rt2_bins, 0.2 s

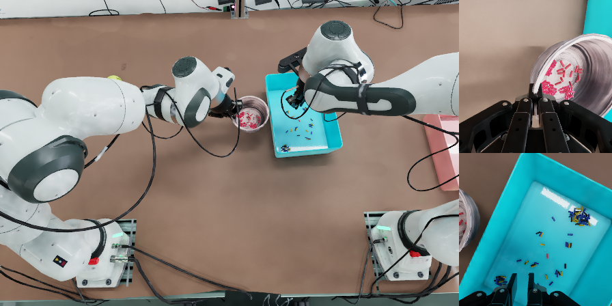R 431 -183 163, -2 5 -100, 50 -87 -5, 18. L 418 47 113, 2 -35 -94, 6 -93 35, 6. Camera -20 55 1069, 30 1 -96, -3 -100 -2

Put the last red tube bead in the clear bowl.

0 128 118 91 127 128 129 203 128 128 128 128 128 128 254
